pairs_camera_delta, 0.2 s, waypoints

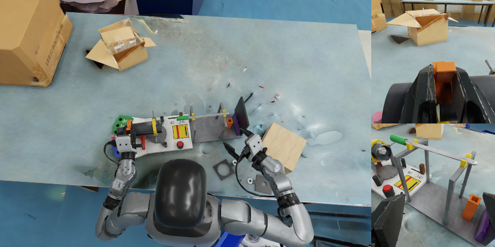R 176 51 863, -64 -58 51, 76 -60 26, 79. L -215 16 899, -7 -90 43, 100 -7 3, 16. Camera 983, 2 -38 -92

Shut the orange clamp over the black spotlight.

R: position x=+0 y=+0 z=+0 rotation rx=+0.0 ry=-0.1 rz=+0.1 grip=+1 | L: position x=+4 y=+15 z=+14 rotation rx=-2.5 ry=-0.4 rz=+0.7 grip=-5
